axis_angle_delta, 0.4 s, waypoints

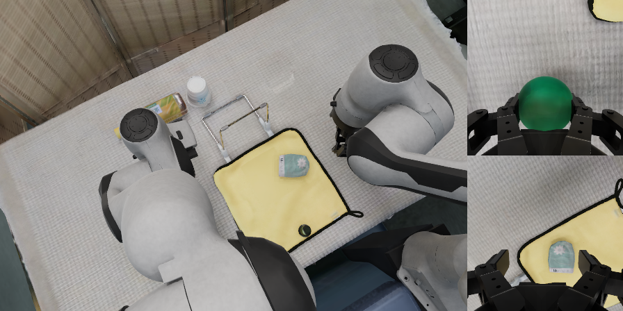R 375 -143 189, 0 -1 -100, -89 45 0, 78. L 514 244 59, 2 -1 -100, -100 4 -2, 48. Camera 233 195 1018, 23 -12 -97, -44 -90 0

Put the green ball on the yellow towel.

right position: 0.0 0.0 0.0; rotation: 0.24 -0.94 0.23 0.1; gripper: 7.8
left position: -6.2 -5.8 1.5; rotation: 0.34 0.84 0.42 1.4; gripper: 0.8
